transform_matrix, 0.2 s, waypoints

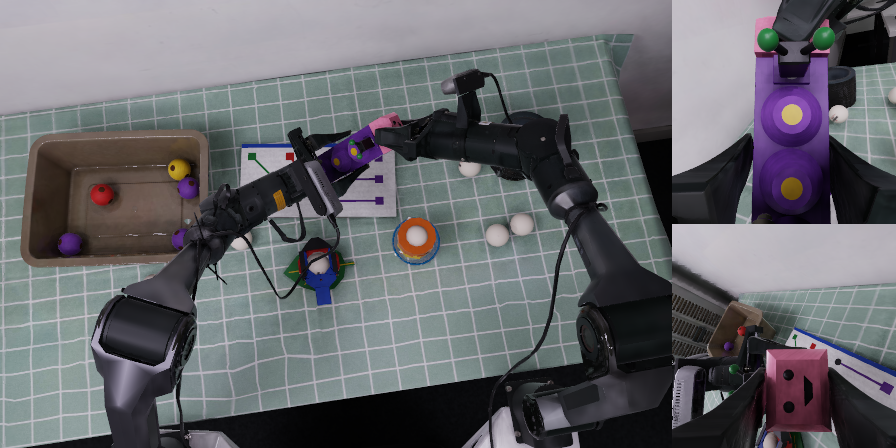R 434 -120 210, 41 76 -50, 41 -65 -64, 39. L 430 -62 150, 38 -91 -19, -91 -33 -25, 54. Camera 123 6 1002, 22 -3 -97, -14 -99 0
right matrix: 0.813 0.410 0.413 0.434 -0.058 -0.648 0.759 -0.120 0.579 -0.642 -0.503 0.210; gripper: 0.039
left matrix: -0.169 -0.910 0.380 0.430 -0.270 -0.328 -0.905 -0.062 0.948 -0.255 -0.190 0.150; gripper: 0.054

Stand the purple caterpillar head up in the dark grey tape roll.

right matrix: 0.814 0.410 0.412 0.433 -0.058 -0.648 0.760 -0.120 0.578 -0.642 -0.503 0.210; gripper: 0.029
left matrix: -0.168 -0.910 0.380 0.430 -0.271 -0.328 -0.905 -0.062 0.948 -0.255 -0.191 0.150; gripper: 0.065
